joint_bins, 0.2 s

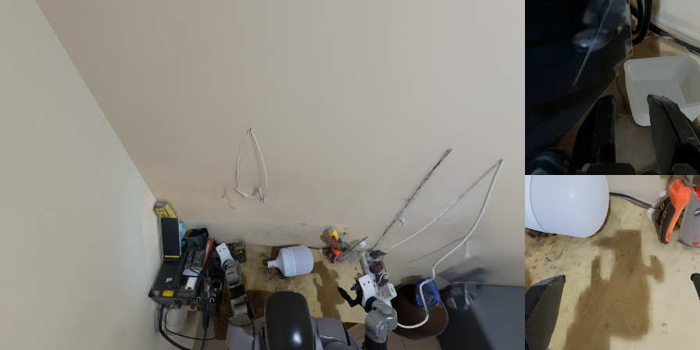R joints 15 -37 -64 -47 10 78 84, 170 -275 182, 73 33 -60, 36 -93 -7, 81. L joints -35 2 23 -5 -4 68 30, 349 271 50, 59 49 -64, 54 -83 -14, 20. Camera -97 63 1097, 69 -1 -72, -3 -100 -1

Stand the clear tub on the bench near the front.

128 128 128 128 128 128 128 255 128 128 128 128 128 128 128 60
